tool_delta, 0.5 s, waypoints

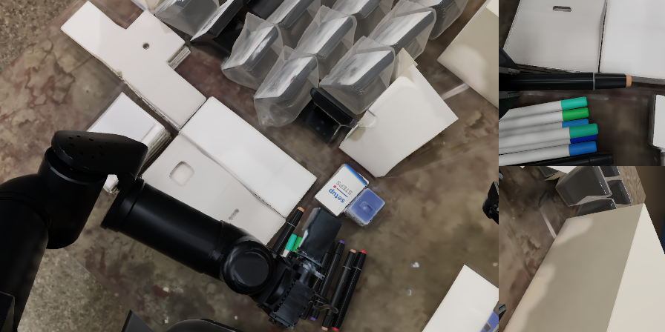R 436 894 126, 8 59 80, 100 0 -9, 107. L 31 1030 -7, -16 98 15, 82 22 -53, 17. Camera 1093, 0 99 17, 100 0 0

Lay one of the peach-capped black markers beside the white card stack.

L506301519476522503483
